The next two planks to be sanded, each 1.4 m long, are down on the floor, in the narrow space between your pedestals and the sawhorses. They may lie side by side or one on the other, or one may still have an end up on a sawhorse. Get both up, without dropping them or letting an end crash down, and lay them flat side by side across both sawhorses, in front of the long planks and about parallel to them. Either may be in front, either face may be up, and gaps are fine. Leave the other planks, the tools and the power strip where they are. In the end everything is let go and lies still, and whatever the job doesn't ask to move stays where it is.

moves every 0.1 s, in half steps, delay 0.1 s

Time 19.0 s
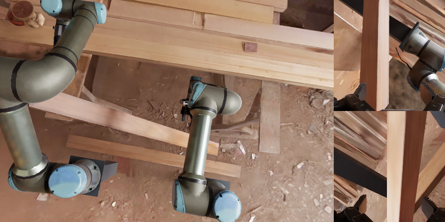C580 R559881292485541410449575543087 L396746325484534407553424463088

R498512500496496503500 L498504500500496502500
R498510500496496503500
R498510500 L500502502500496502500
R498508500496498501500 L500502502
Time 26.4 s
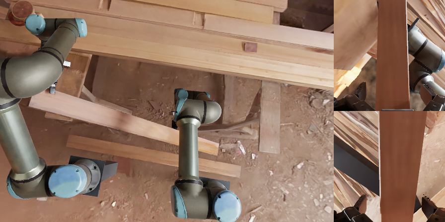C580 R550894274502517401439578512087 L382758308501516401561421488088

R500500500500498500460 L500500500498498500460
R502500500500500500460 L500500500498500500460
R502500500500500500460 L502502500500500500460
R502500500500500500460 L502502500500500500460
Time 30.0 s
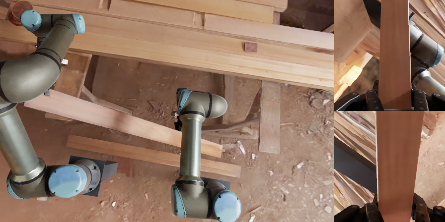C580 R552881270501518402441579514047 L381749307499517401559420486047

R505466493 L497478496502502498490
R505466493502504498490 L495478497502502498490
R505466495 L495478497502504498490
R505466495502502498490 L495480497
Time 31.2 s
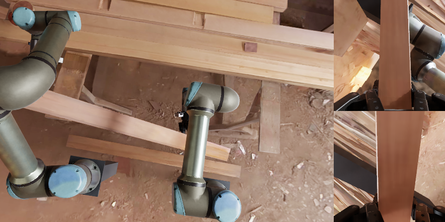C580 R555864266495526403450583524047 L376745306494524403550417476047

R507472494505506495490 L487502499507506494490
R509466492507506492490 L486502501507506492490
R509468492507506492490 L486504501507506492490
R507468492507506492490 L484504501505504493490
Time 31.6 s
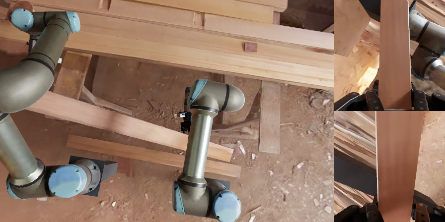C580 R556859265493529405454584529047 L374745306492529405546416471047

R505476495505504495490 L488502501505504495490
R505474495505504495490 L489498498505504495490
R505472493505504495490 L492496500505504495490
R506466491505504495490 L490496500505504495490
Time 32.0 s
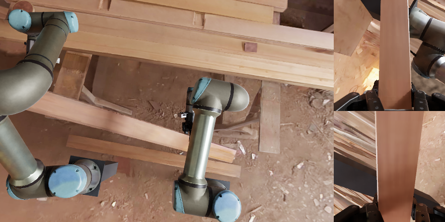C580 R557855264492533406458584533047 L372745306490532406542415467047

R507468492505504495490 L490496500505504495490
R507468492505504495490 L490496500505504495490
R506468491505504495490 L490496500505504495490
R505476493503504495490 L492496500
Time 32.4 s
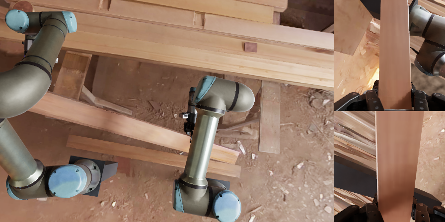C580 R558849262490536407461585537047 L371745307489536407538415463047

R505476493503504495490 L492498500504504497490
R505472493503504495490 L492498502503504495490
R504466491505504495490 L490496500505506495490
R505468493505504495490 L492496502505504495490
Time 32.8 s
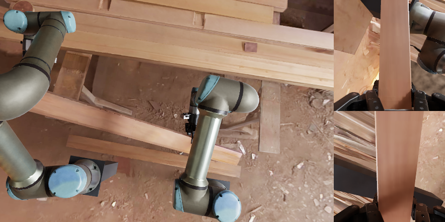C580 R559844261489539408465585540047 L369745307488538408535415460047

R504468491505504495490 L492496500505504495490
R506468491505506495490 L490496502505504495490
R504474491505504495490 L492496502503502495490
R503476493505504495490 L492498502503504495490
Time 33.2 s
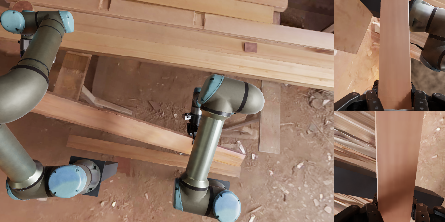C580 R559839259488542410469584544047 L368744307487541410531415457047

R505474493505504495490 L492498502503504495490
R504468491505504495490 L492498502505506495490
R504468489505504495490 L493496504505504495490
R504470491505504495490 L493496504505504495490
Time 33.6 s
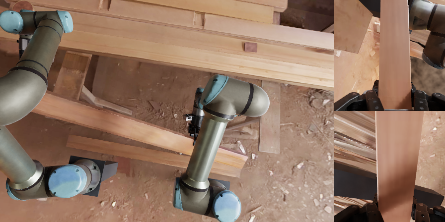C580 R560834258488545412472584547047 L367744308485544412527416453047

R504468489505506495490 L493498504505504495490
R505476493503504495490 L495498503505504497490
R502476491505504495490 L495498503505504497490
R503476493505504495490 L495498503505504495490
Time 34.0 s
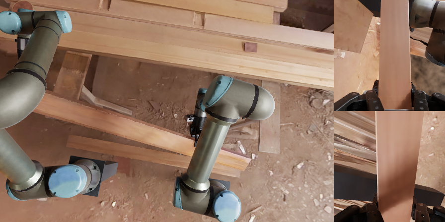C580 R560830256486548413476583549047 L366744308485547413524416451047

R504468489505504495490 L493498506505504493490
R504468491505504495490 L493498506505504493490
R504468489505504493490 L493498506505504495490
R504468489507506492490 L493496506505504495490
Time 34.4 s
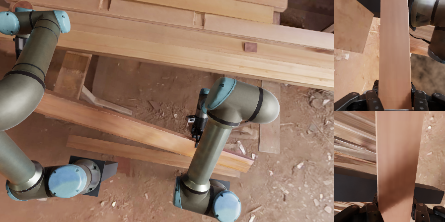C580 R561824254486551415481582553047 L365743309485551415519417447047

R502476491505504495490 L495498503504504497490
R502476491505504495490 L495498505503504495490
R503476493505504495490 L495498507505504495490
R504468489505506495490 L495498507507504494490
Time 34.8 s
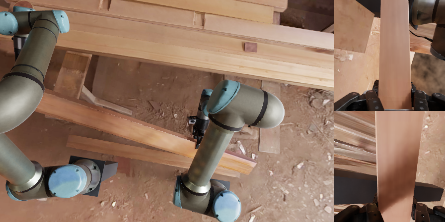C580 R561820253486554417484581556047 L364743310484553417515418445047

R504470489505506495490 L495498507507504494490
R504468489505504495490 L495500507505504495490
R502470489507504492490 L494500509505506495490
R502476491505504495490 L495498507503504495490
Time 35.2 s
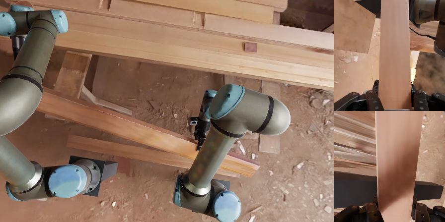C580 R562814251485558420489580559047 L364743312484557420510420441047

R503476493505504495490 L494498501505504495490
R505474497505502495490 L493498497505502495490
R505468495505502493490 L491500496507502494490
R503468495505502493490 L491500498505502495490
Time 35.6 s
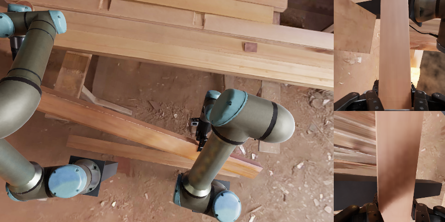C580 R562809250486561422493578562047 L363743312484560422506422438047

R503468493505502493490 L491500496505502495490
R505468493507502492490 L491498496505502495490
R503476495505502495490 L493498497505500495490
R504476497505502495490 L493500497505500495490
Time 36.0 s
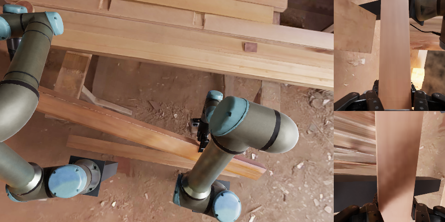C580 R562803249487564424497576565047 L362743311486564424503424435047

R504474497505502495490 L493500497505502495490
R505466493505502493490 L491500496505502493490
R505466495505502493490 L491500496505502493490
R505468495505502493490 L491502494505502493490
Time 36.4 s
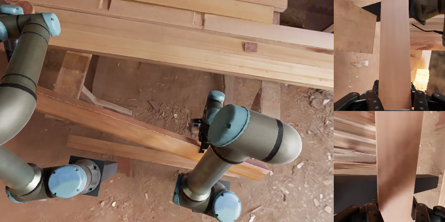C580 R563798248489566426501574567047 L361744311488566426499426433047

R505468495507500492490 L493500495507502494490
R503476495505500495490 L493500497505502497490
R504476497505500495490 L493500497505500495490
R503474495505502495490 L493504497505502495490
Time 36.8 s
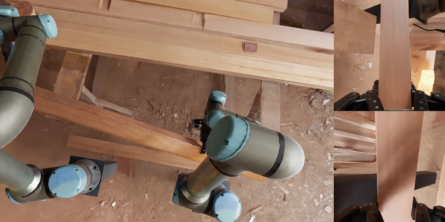C580 R563794248491569428503572569047 L360744310489569428496428431047

R503468495507502492490 L491504498505502493490
R503468495507502492490 L494504499505502495490
R503468495507502492490 L492502500505500493490
R503468495507502492490 L493504497507502492490
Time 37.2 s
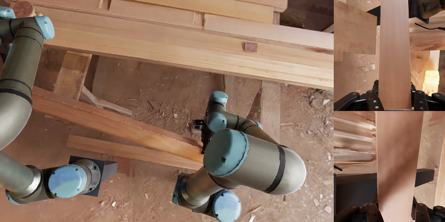C580 R564788247493572432507569572047 L359745310491572431492431428047

R504476497505502493490 L493502497505502495490
R504476497505500493490 L494504499505502495490
R503474495505502493490 L494506501505500495490
R503468495507502492490 L494510501507502492490
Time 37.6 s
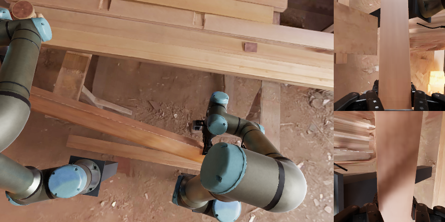C580 R564783246495575434511566574047 L358746310494575434489433426047

R503468495506502491490 L494510501509502492490
R503468495508502490490 L494508501509502492490
R503470495507502492490 L494508499507502492490
R503470495507502492490 L495510503507502492490
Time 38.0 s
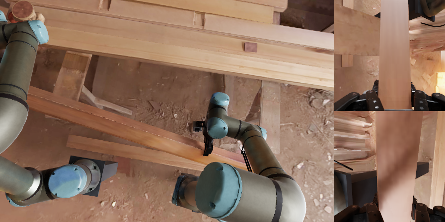C580 R564778245498578437515563576047 L357747310497578437485437424047

R502470498508502490490 L495516503507502492490
R501468496508502488490 L495518505509502492490
R503468493508502490490 L497518505509502492490
R501472496509502492490 L497516505508502490490
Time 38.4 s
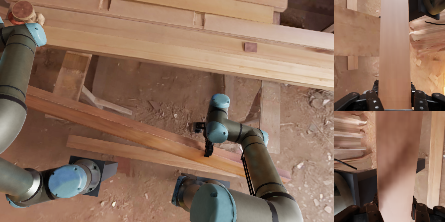C580 R564771244502581441520558579047 L357751311500581441480442421047

R501472496509502492490 L497514505508502490490
R502470498508502490490 L497512505509502492490
R502468498508500490490 L497512505509502492490
R502468498510500490490 L497510505509500492490
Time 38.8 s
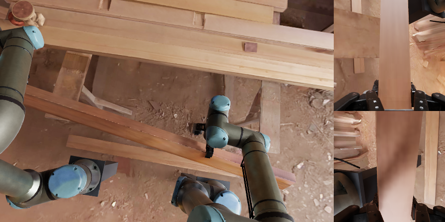C580 R564766243505583445524552582047 L357753312504584446476448418047

R502470498510500490490 L497510505509500492490
R502468500508502490490 L498506502509500492490
R503468504509500492490 L496500501509500494490
R503466505509500492490 L496496499509500494490
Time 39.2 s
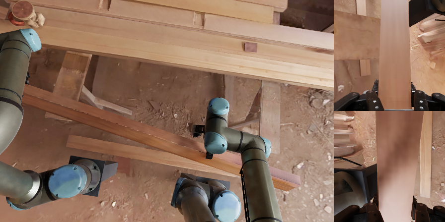C580 R564760243510586449527547584047 L356754312509586450473454415047

R503468505511498494490 L496494499509500494490
R503470505509500492490 L496494499509500494490
R503472505509500494490 L497494496507500494490
R504474507507500494490 L498496498507500494490
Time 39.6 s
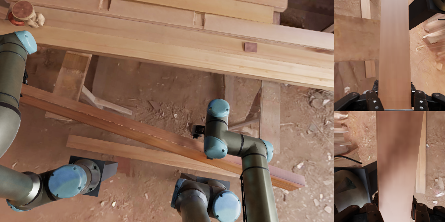C580 R564755243513588454528541587047 L356753312512588455472459413047

R504476507507500494490 L498498500507500494490
R504478509507500494490 L498500502507498496490
R503480505507500494490 L498498502505498497490
R504482507505498495490 L498498502
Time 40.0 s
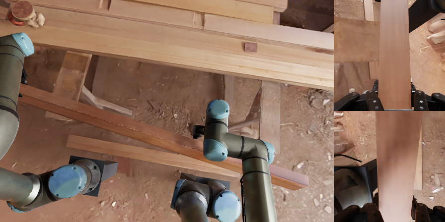C580 R564751244516589458529537588047 L356753312515590458471464411047

R503484505505498495490 L496498503504500497490
R504484507505500497490
R503486505505500497490 L498498502505500497490
R503488505
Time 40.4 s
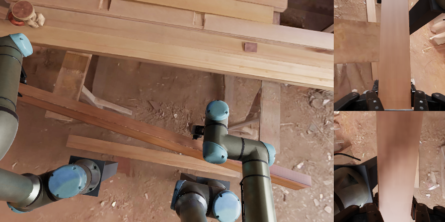C580 R564749244517590460529534589047 L356753312516590460470466411047

R503488505503500495490 L498498500504500497490
R503490505 L498500502
R503490505505500497490 L496500503504500497490
R504492507 L498500502
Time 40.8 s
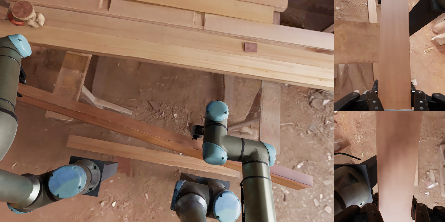C580 R564747245519590461530533590047 L356753312518591461470468410047

R503492505 L496500503
R503494505502500498490 L498500502502500500490
R503492505
R503492505504500497490 L496500503504500499490
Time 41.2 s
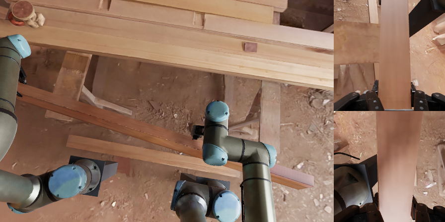C580 R564746245519590462530531590047 L356753313519591463470469410047

R503492504
R503492505504500497490
R503492504 L498500502502500500490
R503492505503500495490
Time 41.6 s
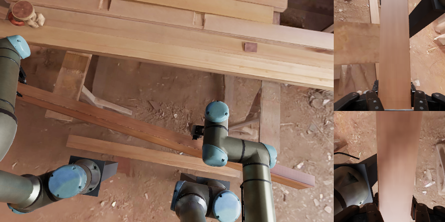C580 R564745245520591463530530590047 L356753313519591464469470410047

R503492505 L498500502504500497490
R503492505504500497490
R503492505
R503496504
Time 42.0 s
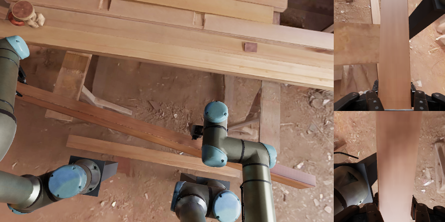C580 R564744245521591464531529591047 L356753313520591465469472409047

R503498505
R503498505
R503498505
R503498504
R503498504
R503498504
R505498503
R505498503
R503498504
R503498504
R503498504
R505498503
R505498503
R508500517507498496490 L499498506506498499490
R508500529511498496490 L501498514510498498490
R509500531511498496490 L499498516512498498490
